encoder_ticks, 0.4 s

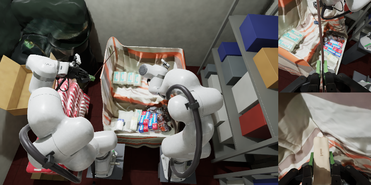R joints 3 5 17 -131 -62 136 113, 570 -162 208, 44 -47 -77, -72 -69 1, 33. L joints 13 -25 23 -133 -38 91 99, 381 316 414, 19 -74 -64, -88 -42 23, 9. Camera -193 -9 1240, 51 3 -86, 5 -100 0
2077,2108,2240,555,1347,3599,3339,33,2192,1760,2308,529,1617,3088,3177,9

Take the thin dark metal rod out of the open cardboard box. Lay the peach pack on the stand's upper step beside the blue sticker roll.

2098,2273,2237,640,1175,3597,3481,0,2158,1722,2297,465,1548,3133,3250,0
